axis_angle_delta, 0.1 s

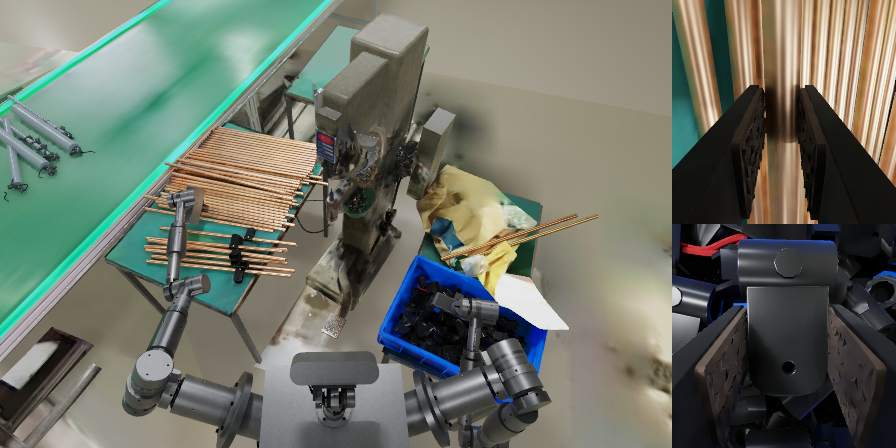R 339 -428 93, 35 -18 -92, -48 -88 -1, 32. L 829 540 66, 53 -6 -84, 82 -21 53, 15. Camera -183 10 1389, 57 -2 -82, -2 -100 1

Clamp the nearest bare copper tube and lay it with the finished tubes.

right position: 0.2 0.6 0.9; rotation: -0.03 -0.86 0.51 3.8; gripper: 0.0
left position: -0.7 0.4 1.0; rotation: -0.80 0.60 -0.01 0.2; gripper: 0.0
